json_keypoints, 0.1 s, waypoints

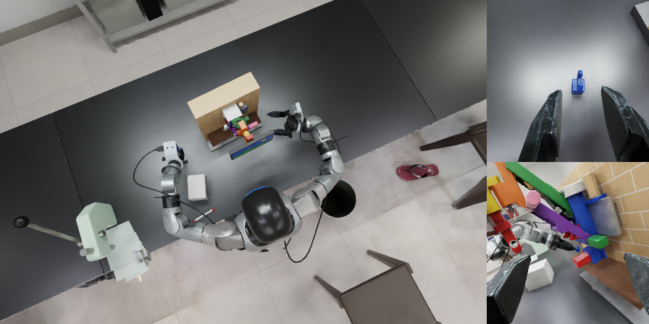R 320 -174 181, 40 90 18, 87 -30 -40, 82. L 405 205 60, 69 -20 -70, -27 -96 1, 31. Camera 17 69 1189, 20 -8 -98, -41 -91 -1
{"right": {"points": [272.4, -281.7, 159.3, 275.8, -158.4, 201.5, 363.9, -188.9, 160.6]}, "left": {"points": [322.8, 228.5, 144.2, 398.0, 180.2, 60.2, 411.9, 229.4, 59.9]}}

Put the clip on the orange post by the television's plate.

{"right": {"points": [271.8, -282.0, 160.4, 275.1, -158.6, 202.4, 363.5, -189.3, 161.7]}, "left": {"points": [327.4, 227.5, 133.6, 402.1, 179.8, 48.7, 416.1, 229.6, 48.8]}}
